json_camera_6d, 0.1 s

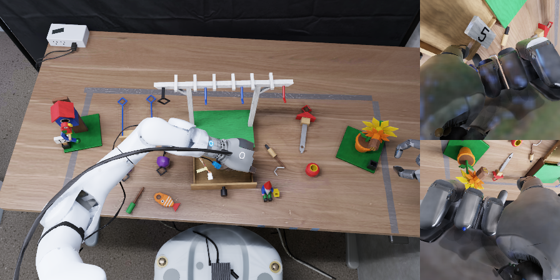R 467 55 918, -51 24 83, -34 83 -45, 25, tips -46 -148 234, -42 -179 234, -20 -146 137, 1 -146 132, 19 -154 122. L 90 85 1127, 3 18 98, 100 -8 -2, 10, tips -30 160 228, -30 178 230, -8 146 136, 12 148 131, 31 153 121. Camera 1133, 0 -43 -90
{"right": {"position": [0.467, 0.055, 0.918], "rotation": [0.788, 0.513, 0.340, -0.344, 0.826, -0.447], "gripper": 0.025, "thumb": [-0.046, -0.148, 0.234], "index": [-0.042, -0.179, 0.234], "middle": [-0.020, -0.146, 0.137], "ring": [0.001, -0.146, 0.132], "little": [0.019, -0.154, 0.122]}, "left": {"position": [0.090, 0.085, 1.127], "rotation": [-0.073, -0.981, 0.181, 0.997, -0.077, -0.016], "gripper": 0.010, "thumb": [-0.030, 0.160, 0.228], "index": [-0.030, 0.178, 0.230], "middle": [-0.008, 0.146, 0.136], "ring": [0.012, 0.148, 0.131], "little": [0.031, 0.153, 0.121]}}

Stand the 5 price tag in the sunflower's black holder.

{"right": {"position": [0.467, 0.055, 0.918], "rotation": [0.788, 0.514, 0.340, -0.346, 0.825, -0.447], "gripper": 0.027, "thumb": [-0.046, -0.149, 0.234], "index": [-0.042, -0.179, 0.234], "middle": [-0.020, -0.146, 0.137], "ring": [0.001, -0.146, 0.132], "little": [0.019, -0.154, 0.122]}, "left": {"position": [0.093, 0.091, 1.110], "rotation": [-0.175, -0.939, 0.297, 0.980, -0.197, -0.044], "gripper": 0.000, "thumb": [-0.030, 0.160, 0.228], "index": [-0.030, 0.178, 0.230], "middle": [-0.008, 0.146, 0.136], "ring": [0.012, 0.148, 0.131], "little": [0.031, 0.153, 0.121]}}
